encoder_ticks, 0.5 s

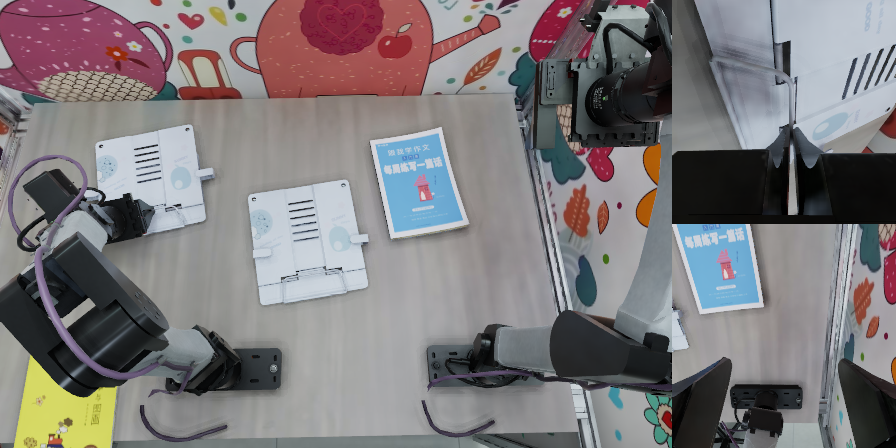R joints -12 85 110 -87 -6 -11, 276 -278 319, 48 1 -88, 1 -100 0, 87. L joints 42 92 45 -16 13 -64, 295 400 42, 49 13 -86, 84 18 51, 3. Camera -23 28 810, 35 0 -94, -2 -100 -1
1913,3019,3305,1060,1982,1924,87,2523,3091,2562,1866,2199,1324,3

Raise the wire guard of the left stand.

1913,3019,3305,1060,1982,1924,87,2588,3118,2586,1786,2288,1520,0
